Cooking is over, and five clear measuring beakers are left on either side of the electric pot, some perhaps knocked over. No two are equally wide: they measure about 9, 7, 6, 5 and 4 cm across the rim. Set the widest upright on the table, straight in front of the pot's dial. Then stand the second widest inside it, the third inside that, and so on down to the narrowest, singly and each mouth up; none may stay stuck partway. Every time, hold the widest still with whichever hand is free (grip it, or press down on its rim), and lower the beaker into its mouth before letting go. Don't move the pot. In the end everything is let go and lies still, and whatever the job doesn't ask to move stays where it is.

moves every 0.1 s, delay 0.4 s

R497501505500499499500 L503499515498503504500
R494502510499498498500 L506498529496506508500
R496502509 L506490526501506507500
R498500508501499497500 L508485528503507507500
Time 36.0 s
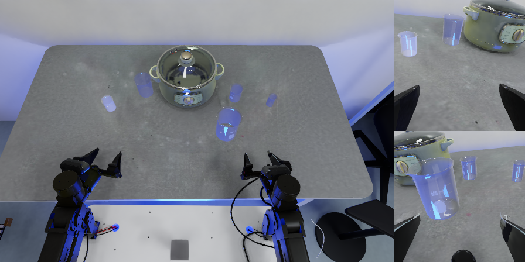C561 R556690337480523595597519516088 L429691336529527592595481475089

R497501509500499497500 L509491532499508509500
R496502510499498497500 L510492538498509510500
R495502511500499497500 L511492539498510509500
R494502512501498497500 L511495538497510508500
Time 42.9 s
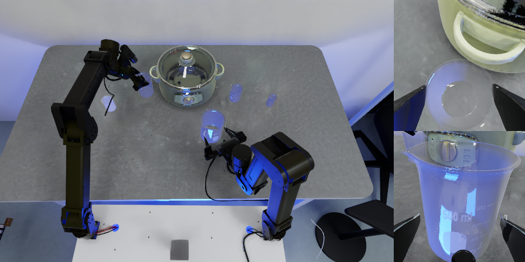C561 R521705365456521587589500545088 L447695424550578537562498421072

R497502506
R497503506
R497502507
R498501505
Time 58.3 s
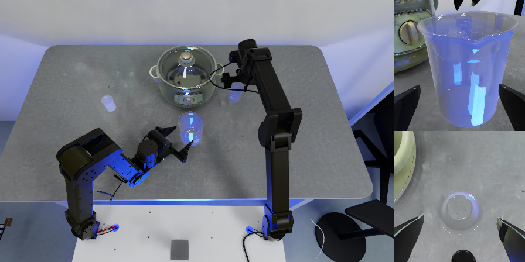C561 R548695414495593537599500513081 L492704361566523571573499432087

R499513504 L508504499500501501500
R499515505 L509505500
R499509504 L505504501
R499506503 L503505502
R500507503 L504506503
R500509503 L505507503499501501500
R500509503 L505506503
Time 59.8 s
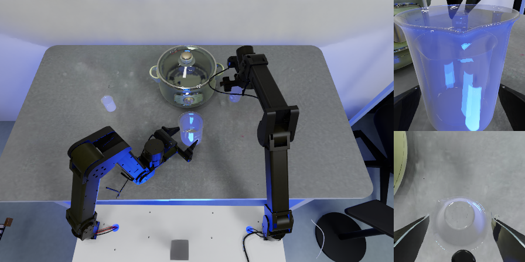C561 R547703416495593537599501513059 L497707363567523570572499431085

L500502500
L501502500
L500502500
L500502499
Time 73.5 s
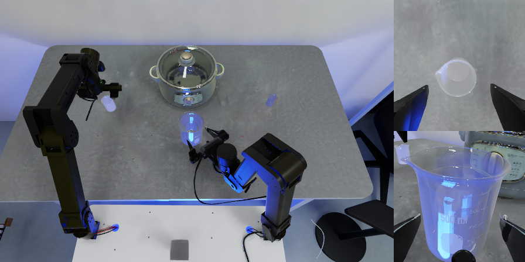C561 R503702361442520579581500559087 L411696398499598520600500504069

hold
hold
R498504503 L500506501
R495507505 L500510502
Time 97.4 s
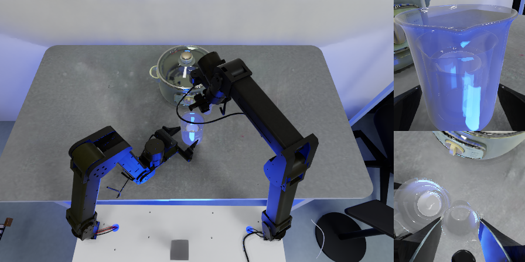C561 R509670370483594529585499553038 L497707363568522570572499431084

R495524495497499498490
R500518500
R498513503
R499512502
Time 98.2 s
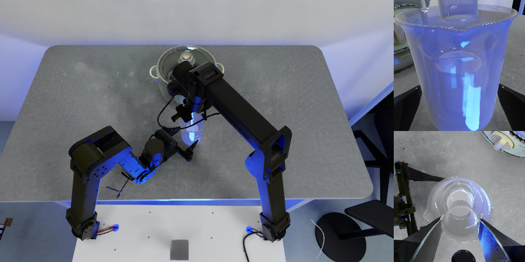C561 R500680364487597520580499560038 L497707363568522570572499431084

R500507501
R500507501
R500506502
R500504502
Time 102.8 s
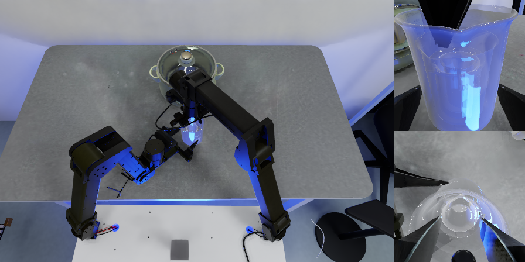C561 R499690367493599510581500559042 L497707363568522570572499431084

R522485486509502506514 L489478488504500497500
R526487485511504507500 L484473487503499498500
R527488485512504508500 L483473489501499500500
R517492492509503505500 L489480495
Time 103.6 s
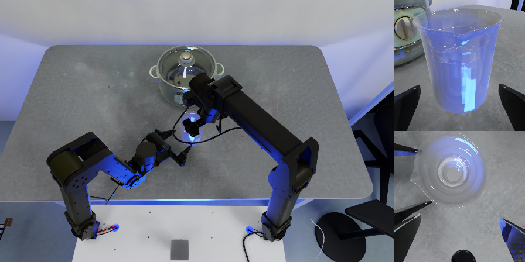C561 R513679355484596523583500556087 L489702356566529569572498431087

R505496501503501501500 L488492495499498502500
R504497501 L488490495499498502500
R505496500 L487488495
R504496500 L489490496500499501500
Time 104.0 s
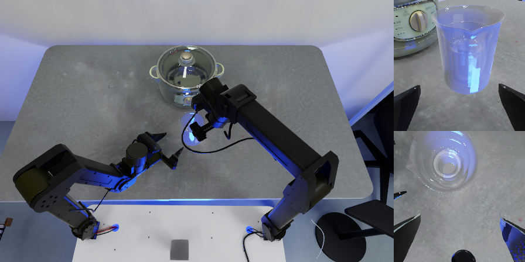C561 R517677352482594527584500554087 L482700351563537569574498433087

R504497500501501500500 L492491497500499501500
R504497500 L494490498
R504497500 L494491499501499500500
R504498500 L494490499
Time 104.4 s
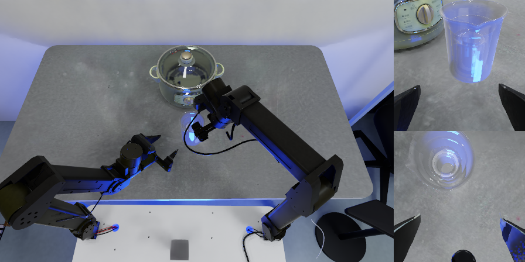C561 R518676352482594528584500554087 L476699348560542568576498435087

R504497500 L494490499502499500500
R503498500 L496490500
R502499500 L499491502
R502499500 L500491502
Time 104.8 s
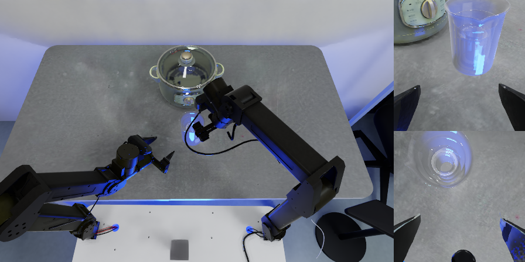C561 R518676352482594528584500554087 L474699347559544568576498435087

R502499500 L501491503503500498500
L501491503503500498500
L502491503503500498500
L502491504503500498500
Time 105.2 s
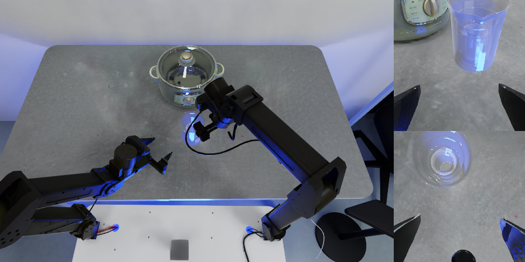C561 R519676352482594529585500553087 L473698346558545568576498436087

L502491503503500499500
L501493503
L501496502
hold
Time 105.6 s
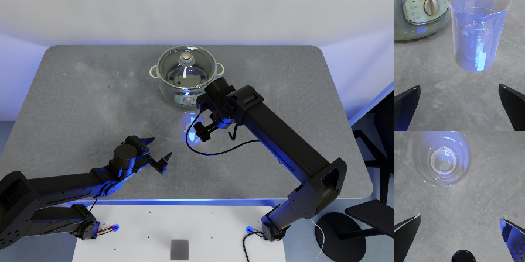C561 R519675351482594529585500553087 L473698346558545568577498436087

hold
hold
hold
hold
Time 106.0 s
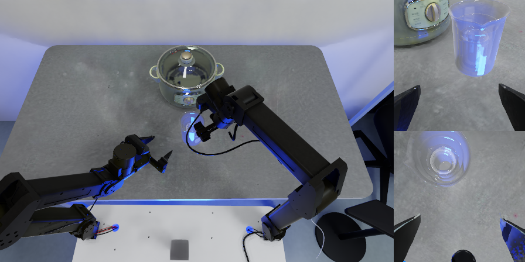C561 R519675352482594529585500553087 L473696346559543569576499436087

hold
hold
hold
hold
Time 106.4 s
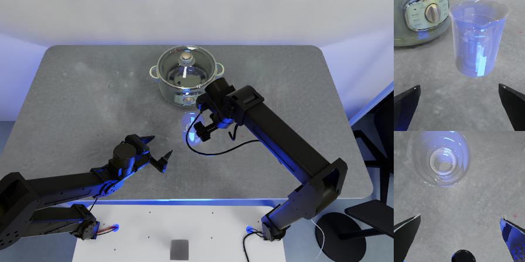C561 R519675352482594529585500553087 L473696347559543569576499435087

hold
hold
hold
hold
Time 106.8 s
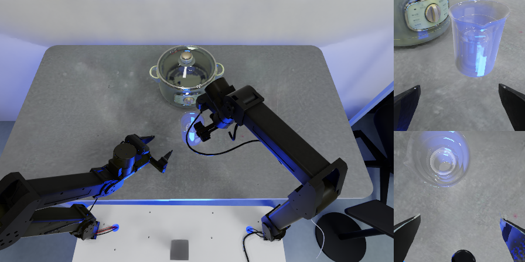C561 R519675352482594529585500553087 L473696347559543569576499435087

hold
hold
hold
hold
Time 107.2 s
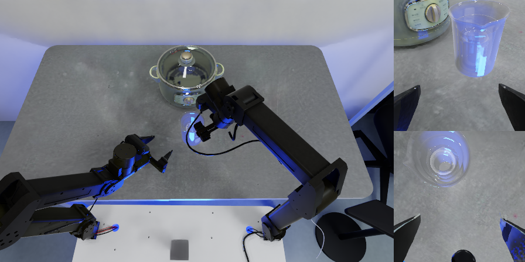C561 R519675352482594529585500553087 L473696347559543569576499435087

done
